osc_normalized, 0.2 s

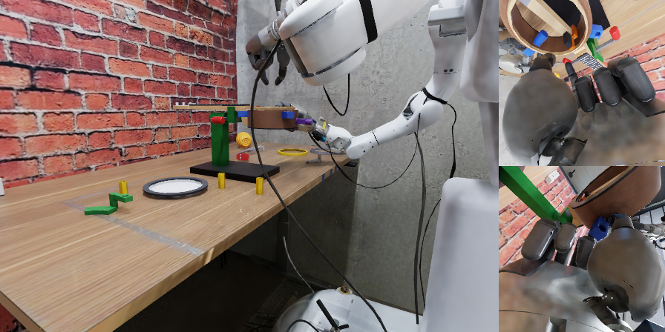R 451 -74 210, 8 99 -11, -95 4 -30, 34, tips -66 -141 229, -62 -183 228, -30 -140 134, -6 -137 139, 10 -146 127. L 445 31 303, 9 -26 -96, 99 8 7, 21, tips -58 155 217, -56 184 217, -28 153 120, -7 157 116, 12 161 110. Camera 28 820 242, 52 -83 -22, -85 -53 0

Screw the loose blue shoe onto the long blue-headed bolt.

[0.002, -0.001, -0.003, 0.002, 0.003, -0.003, 0.24, 0.000, 0.000, 0.000, 0.000, 0.000, 0.000, 0.000, 0.000, 0.000, 0.000, 0.000, 0.000, 0.000, 0.000, 0.000, 0.000, 0.000, 0.000, 0.000, 0.000, 0.000, 0.49, 0.000, 0.000, 0.000, 0.000, 0.000, 0.000, 0.000, 0.000, 0.000, 0.000, 0.000, 0.000, 0.000, 0.000, 0.000]
